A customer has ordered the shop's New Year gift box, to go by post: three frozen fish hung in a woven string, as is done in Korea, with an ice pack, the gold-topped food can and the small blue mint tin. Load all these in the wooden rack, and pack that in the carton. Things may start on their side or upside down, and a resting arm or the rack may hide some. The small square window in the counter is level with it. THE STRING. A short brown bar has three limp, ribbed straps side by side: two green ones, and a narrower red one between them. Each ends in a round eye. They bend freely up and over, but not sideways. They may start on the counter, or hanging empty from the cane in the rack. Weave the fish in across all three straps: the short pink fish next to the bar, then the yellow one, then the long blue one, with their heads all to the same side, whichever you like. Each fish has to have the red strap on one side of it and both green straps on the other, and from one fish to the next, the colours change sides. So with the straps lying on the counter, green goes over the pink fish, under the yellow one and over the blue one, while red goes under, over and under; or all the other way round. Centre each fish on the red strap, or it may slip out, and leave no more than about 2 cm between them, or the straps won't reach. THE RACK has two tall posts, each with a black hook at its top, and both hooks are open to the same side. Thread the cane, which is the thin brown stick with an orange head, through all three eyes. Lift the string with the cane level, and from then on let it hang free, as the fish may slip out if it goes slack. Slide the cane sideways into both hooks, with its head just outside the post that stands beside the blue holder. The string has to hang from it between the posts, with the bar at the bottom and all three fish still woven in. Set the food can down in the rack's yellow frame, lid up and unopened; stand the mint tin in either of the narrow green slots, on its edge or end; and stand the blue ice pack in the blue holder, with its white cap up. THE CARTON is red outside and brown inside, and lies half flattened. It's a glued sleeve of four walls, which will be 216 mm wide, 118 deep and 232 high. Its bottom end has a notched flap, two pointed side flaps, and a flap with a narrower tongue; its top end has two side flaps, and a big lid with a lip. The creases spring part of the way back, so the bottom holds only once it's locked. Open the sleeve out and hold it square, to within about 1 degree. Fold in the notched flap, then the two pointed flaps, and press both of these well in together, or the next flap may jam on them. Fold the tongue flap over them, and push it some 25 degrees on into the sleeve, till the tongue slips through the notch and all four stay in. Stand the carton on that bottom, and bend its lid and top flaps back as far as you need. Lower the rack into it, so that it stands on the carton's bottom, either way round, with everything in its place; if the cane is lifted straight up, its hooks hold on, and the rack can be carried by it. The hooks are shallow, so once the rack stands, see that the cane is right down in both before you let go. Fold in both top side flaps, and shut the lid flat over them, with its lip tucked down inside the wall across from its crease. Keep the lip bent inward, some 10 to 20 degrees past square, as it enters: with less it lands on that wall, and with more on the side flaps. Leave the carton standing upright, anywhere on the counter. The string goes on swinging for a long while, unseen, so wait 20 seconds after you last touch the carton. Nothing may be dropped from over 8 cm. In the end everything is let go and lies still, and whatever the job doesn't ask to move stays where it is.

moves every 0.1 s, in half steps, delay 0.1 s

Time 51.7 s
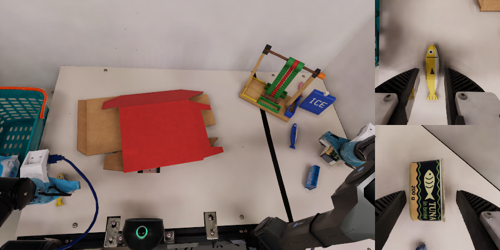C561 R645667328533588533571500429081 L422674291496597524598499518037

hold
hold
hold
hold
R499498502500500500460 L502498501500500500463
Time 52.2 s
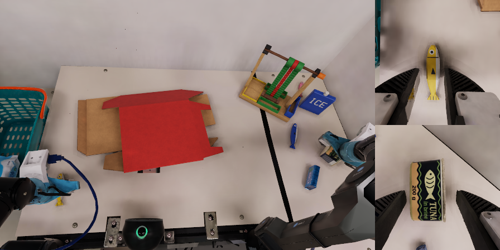C561 R645667328533588533571500429081 L422674291496597524598500518037

R502498501500500500460 L502498501500500500463
R503498500500500500460 L502498501500500500479
R501498498500500500460 L500498500500500500482
R501498498500500500460 L500498500500500500482
R502498501500500500460 L500500500500500500482
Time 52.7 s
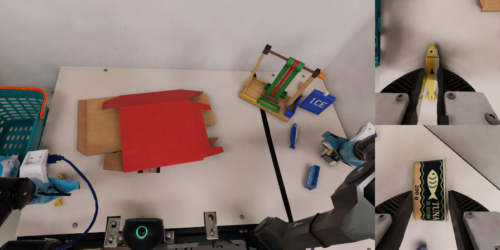C561 R644667328533588534571500430051 L422674291496597524598500518019

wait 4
R495490493497500503490 L501488486493500499490
R487480487492498506490 L501476470487500500490
R478456489494500508490 L500442472490500500490
R471434494495502509490 L501410483
R457428514509518523490 L507392511511500499490
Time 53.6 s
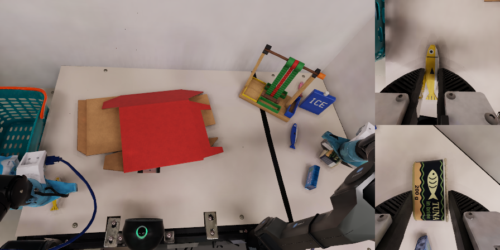C561 R641665326528591530572501430051 L422669288495598517598501519019

R442430535525534536490 L514388527520500498490
R421440546529546550490 L530402548520514498490
R401446553528550560490 L543416561518524497490
R389440553525550564490 L567428582513540497490
R381432552522548568490 L590436595508548499490
